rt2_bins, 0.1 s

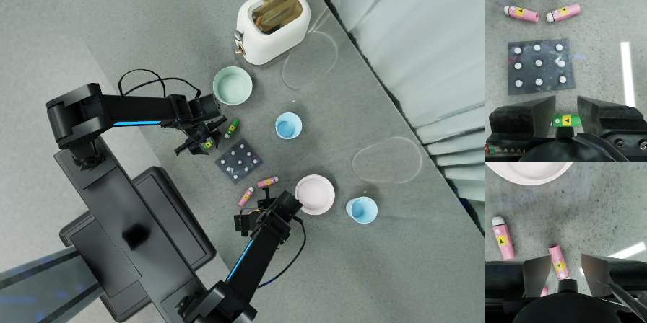R 317 -180 70, 6 -1 -100, -46 -89 -2, 35. L 287 81 80, 0 -51 -86, -100 2 -1, 26. Camera 304 -56 1131, 4 5 -100, 82 -58 0

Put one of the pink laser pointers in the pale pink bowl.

0 129 130 123 129 130 132 150 128 123 123 128 127 128 175
